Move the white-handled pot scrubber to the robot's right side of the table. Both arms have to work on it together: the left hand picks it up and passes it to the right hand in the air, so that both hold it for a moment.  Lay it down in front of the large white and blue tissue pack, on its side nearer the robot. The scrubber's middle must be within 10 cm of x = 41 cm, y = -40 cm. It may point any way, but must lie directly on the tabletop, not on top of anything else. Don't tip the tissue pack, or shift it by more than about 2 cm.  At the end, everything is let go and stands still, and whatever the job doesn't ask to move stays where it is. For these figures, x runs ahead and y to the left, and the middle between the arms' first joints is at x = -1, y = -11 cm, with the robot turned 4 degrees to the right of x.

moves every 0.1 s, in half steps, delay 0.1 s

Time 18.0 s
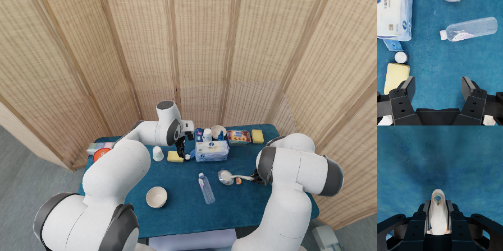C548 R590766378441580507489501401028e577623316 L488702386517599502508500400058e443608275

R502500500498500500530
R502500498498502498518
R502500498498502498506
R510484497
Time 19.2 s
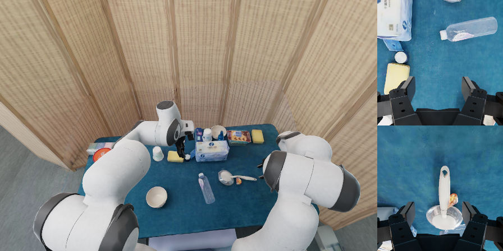C548 R599745379440579509489503401058e577617306 L488702386517599502508500400058e443608275

R506476478494500498500
R502490480492500497500
R502494480492500497500
R504494480492500497500
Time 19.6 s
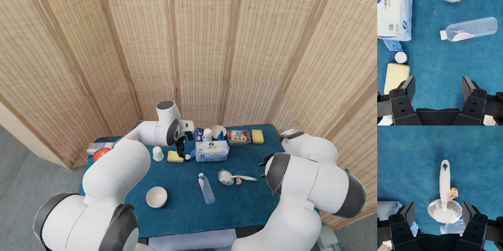C548 R599743379439579509489503401058e578616303 L488702386517599502508500400058e443608275

R504494480492500495500
R506494480492500495500
R506494480492500495500
R505494482492500495500
R503494482492502495500
R503494482492502495500
R503494482492502495500
R503494482494500496500
R503494482494500496500
R503492486
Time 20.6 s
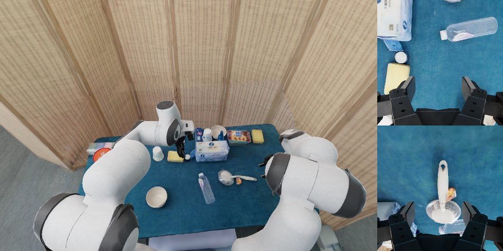C548 R599743378440579508490502401058e578616303 L488702386517599502508500400058e443608275

R503492486
R503492486
R503492488
R503492488
R503492488
R503492488
R503492488
R501492490
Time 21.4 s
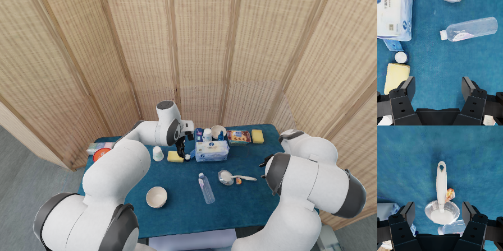C548 R599743378440580507490501401058e577616303 L488702386517599502508500400058e443608275

R501492492
R499496492
R499500492
R497502492
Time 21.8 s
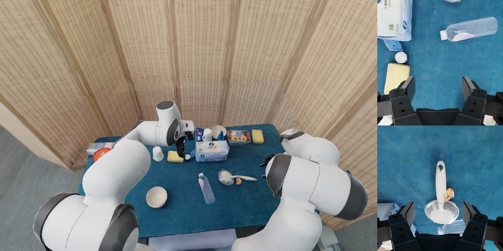C548 R600742378441580507489501401058e577615302 L488702386517599502508500400058e443608275

R497502492
R498502494
R498502494
R498500494
R498500494
R498500494
R498502494
R498502494
R498502496
R498500496
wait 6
